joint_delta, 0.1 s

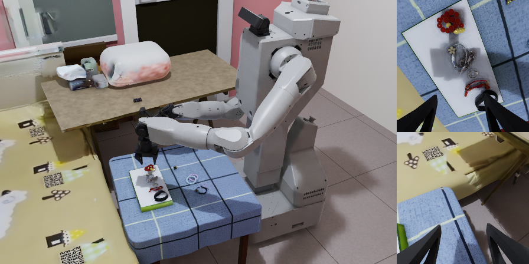R joints -6 -3 12 102 -36 -44 -55, 634 -210 164, 71 -34 -61, -43 -90 -1, 58. L joints 61 25 -71 -70 -22 17 86, 666 55 157, -4 -4 -100, -90 43 2, 59. Camera 948 1490 1322, -29 -77 -56, -94 35 0

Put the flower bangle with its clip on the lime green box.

R500500500500500500500501 L501505502491494504491501
